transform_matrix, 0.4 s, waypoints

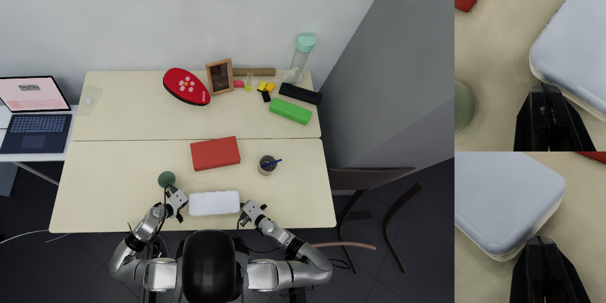R 226 -101 31, 60 59 -55, 72 -69 5, 0. L 240 121 40, 45 -49 -74, -76 -65 -4, 0. Camera 73 -30 1009, 36 -1 -93, 1 -100 1
right matrix: 0.352 0.722 0.596 0.226 0.426 -0.690 0.585 -0.101 0.834 0.048 -0.550 0.031; gripper: 0.000
left matrix: 0.464 -0.761 0.453 0.240 -0.583 -0.648 -0.491 0.121 0.667 -0.036 -0.744 0.040; gripper: 0.000

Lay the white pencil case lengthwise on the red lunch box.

right matrix: 0.332 0.740 0.584 0.224 0.392 -0.672 0.629 -0.089 0.858 0.020 -0.514 0.040
left matrix: 0.446 -0.785 0.429 0.235 -0.571 -0.619 -0.539 0.108 0.689 -0.004 -0.724 0.044
